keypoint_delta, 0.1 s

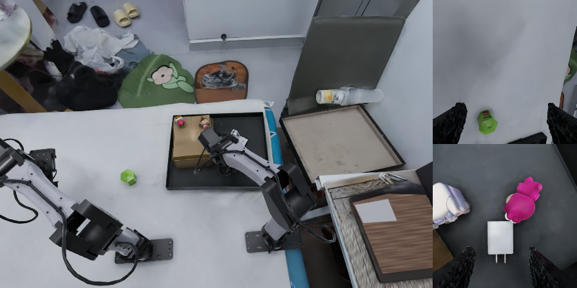R 43 882 406, 22 91 35, 86 -1 -51, 54. L -538 732 309, -21 90 39, -11 -42 90, 78. Camera 959, -2 88 48, 100 2 0

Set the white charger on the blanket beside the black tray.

R495521493512483529520482525 L500500500501502496500498504
